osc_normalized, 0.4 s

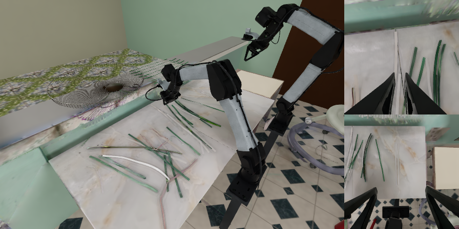R 273 -273 313, 43 0 -90, 1 -100 1, 98. L 543 120 82, 48 -7 -88, -14 -99 0, 22. Camera -22 710 617, 53 -60 -61, -75 -66 0

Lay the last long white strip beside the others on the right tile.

[0.000, 0.000, 0.000, 0.000, 0.000, 0.000, -1.00, 0.022, 0.051, -0.074, 0.004, -0.001, -0.006, 0.55]
